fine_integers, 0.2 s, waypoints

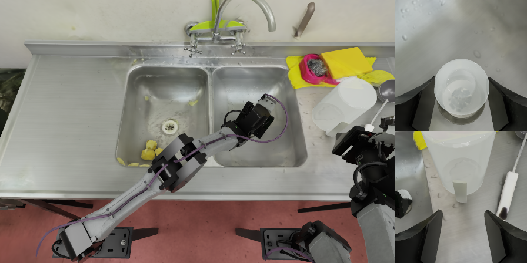R 277 -436 286, 90 -24 -36, -26 -97 -1, 58. L 447 -237 38, 65 -50 -57, -62 -79 -1, 67. Camera 51 -2 864, 39 0 -92, 1 -100 0
27748,-43557,28645,24614,-3341,16828,5840,44703,-23716,3810,24061,-8393,12607,6690

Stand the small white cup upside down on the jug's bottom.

27741,-43552,28630,24618,-3355,16824,5820,44703,-23715,3810,24046,-8376,12609,6378
